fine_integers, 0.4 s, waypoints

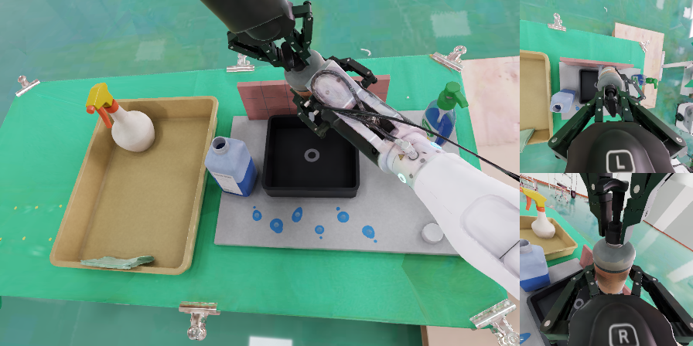R 569 53 209, 78 56 -28, 63 -68 38, 66. L 537 67 286, 30 -24 -92, 8 -96 28, 26. Camera 142 -2 700, 43 22 -88, 11 -98 -19
56930,5350,20944,-21000,-11907,-17951,6618,53743,6675,28646,28384,1718,4205,2585

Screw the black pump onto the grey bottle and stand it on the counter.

56931,5349,20944,-20958,-11935,-17994,2538,53776,6612,28251,28673,-2910,4821,0
